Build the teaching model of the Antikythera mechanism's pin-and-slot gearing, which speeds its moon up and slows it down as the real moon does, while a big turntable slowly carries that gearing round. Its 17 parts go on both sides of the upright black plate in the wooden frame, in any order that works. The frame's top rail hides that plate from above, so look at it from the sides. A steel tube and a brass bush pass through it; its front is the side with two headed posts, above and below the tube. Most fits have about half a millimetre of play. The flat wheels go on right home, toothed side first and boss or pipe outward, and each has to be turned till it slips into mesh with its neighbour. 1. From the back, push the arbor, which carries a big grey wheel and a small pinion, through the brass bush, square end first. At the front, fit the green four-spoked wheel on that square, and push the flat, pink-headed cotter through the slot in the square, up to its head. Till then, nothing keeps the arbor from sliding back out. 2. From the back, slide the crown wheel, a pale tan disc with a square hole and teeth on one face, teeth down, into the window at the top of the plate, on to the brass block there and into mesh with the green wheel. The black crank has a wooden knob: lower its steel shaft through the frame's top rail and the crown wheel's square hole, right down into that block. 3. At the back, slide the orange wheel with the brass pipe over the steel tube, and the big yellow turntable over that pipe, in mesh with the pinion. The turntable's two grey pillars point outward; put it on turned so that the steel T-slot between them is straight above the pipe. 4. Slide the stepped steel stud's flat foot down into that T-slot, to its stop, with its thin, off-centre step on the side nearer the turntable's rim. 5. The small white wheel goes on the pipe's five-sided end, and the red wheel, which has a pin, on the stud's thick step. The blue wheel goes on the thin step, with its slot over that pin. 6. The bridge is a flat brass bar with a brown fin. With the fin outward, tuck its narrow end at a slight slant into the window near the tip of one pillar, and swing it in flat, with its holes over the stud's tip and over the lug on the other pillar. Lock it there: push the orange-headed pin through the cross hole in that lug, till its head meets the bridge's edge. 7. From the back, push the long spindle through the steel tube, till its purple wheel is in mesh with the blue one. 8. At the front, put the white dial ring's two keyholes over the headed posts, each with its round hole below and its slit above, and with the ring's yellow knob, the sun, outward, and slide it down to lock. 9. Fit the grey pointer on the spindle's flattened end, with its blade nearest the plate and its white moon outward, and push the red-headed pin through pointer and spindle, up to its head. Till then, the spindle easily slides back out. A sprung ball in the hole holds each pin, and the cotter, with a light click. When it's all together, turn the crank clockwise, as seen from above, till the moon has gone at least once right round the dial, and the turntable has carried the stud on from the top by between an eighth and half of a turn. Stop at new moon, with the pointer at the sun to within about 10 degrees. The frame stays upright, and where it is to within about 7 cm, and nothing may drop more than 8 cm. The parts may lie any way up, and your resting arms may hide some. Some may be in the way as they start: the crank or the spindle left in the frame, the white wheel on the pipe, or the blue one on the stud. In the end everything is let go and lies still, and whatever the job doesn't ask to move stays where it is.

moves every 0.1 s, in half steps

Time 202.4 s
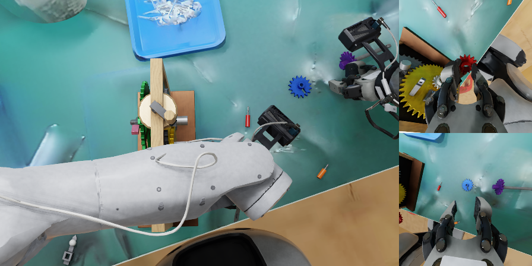C580 R574705316458584535584522549041e645614241 L525704268510599511572501431021e447613246

L520546501e524544496
L521546499
L527556507
L530570504
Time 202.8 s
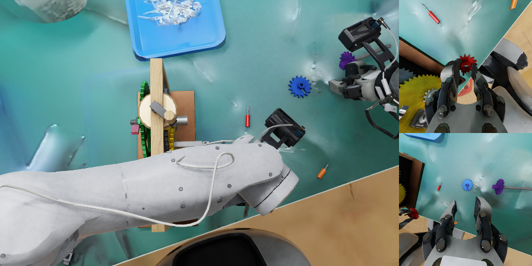C580 R574705316458584535584522549041e645614241 L530715269510599511572500431021e453622245

L520546501
L516544500
L519550505
L518552503e529544483
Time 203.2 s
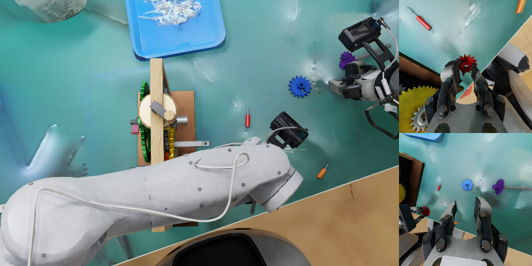C580 R574705316458584535584522549041e645614241 L534724270510599511572500431021e459628243

L514536502e521536485
L509530498
L505526497
L501526498
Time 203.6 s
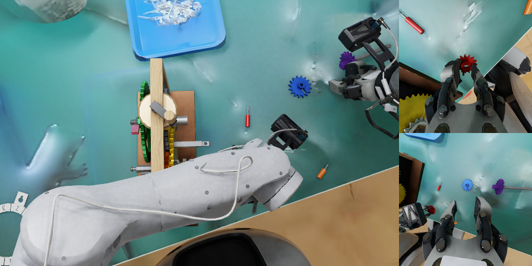C580 R574705316458584535584522549041e645614241 L535731270510599510573500431021e462633241

L501520498
L502516501
L502514501
L502514499
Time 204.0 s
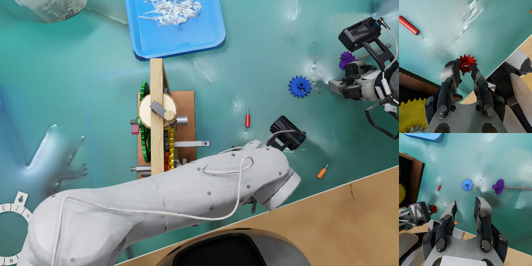C580 R574705316458584535584522549041e645614241 L535734270510599510573500431021e463635240

L501510498e501516490
L500508500e499518489
L501510498
L498508499
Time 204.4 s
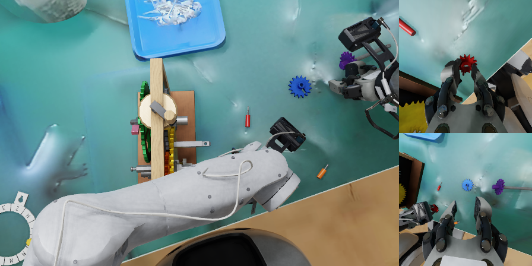C580 R574705316458584535584522549041e645614241 L535736270510599510572500431021e463637239

hold
hold
hold
L500500500500500500514
L500500500500500500510
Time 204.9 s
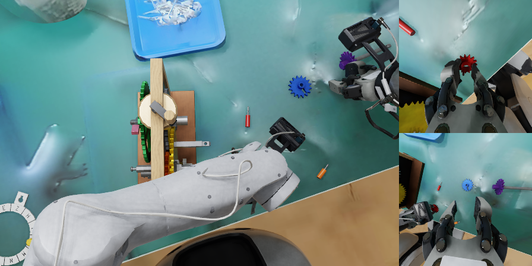C580 R574705316458584535584522549041e645614241 L535736270510599510572500431026e463637238

L500500500500500500508
hold
L498476499
L499452498
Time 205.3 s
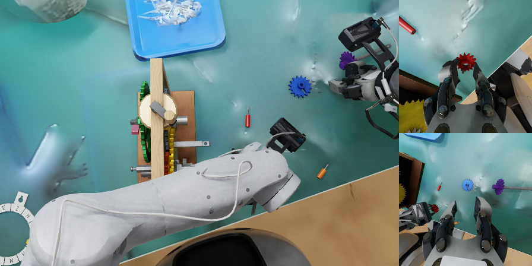C580 R574705316458584535584522549041e645614241 L535733270509599510572500431030e462637239

L496440515503488497500
L492442531506478493500
L489464543509470490500e467510491
L492484547509468488500e475524483
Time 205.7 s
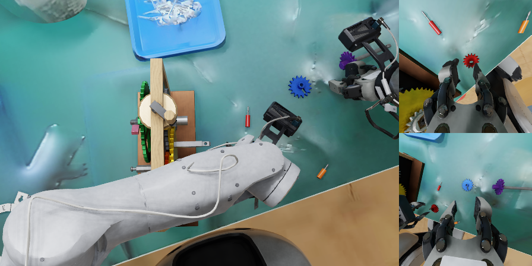C580 R574705316458584535584522549041e645614241 L534724276512598517583500444030e457635239

L491498543507466487493
L490498547507466489493
L490498547507466489495
L492498547507464489500
